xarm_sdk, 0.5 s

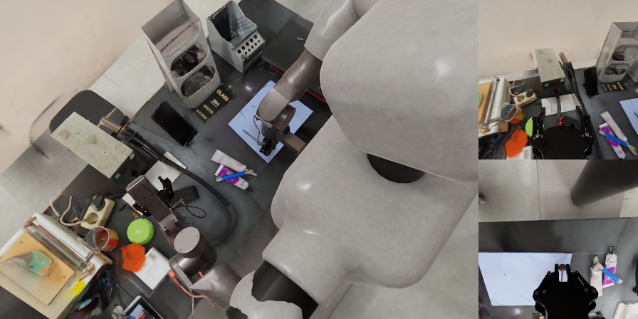R 225 -130 49, -5 1 -100, -1 100 1, 16. L 367 220 231, 82 -15 -56, -16 -99 2, 70. Camera 56 219 1112, 20 -23 -95, -76 -65 0
right.set_servo_cartesian([225.3, -129.8, 48.7, 179.5, -2.6, -179.3])
right.set_gripper_position(192)
left.set_servo_cartesian([366.7, 220.1, 230.7, 177.7, -56.0, -7.3])
left.set_gripper_position(850)

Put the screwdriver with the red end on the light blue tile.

right.set_servo_cartesian([222.2, -135.7, 19.4, 180.0, -2.6, -179.4])
right.set_gripper_position(339)
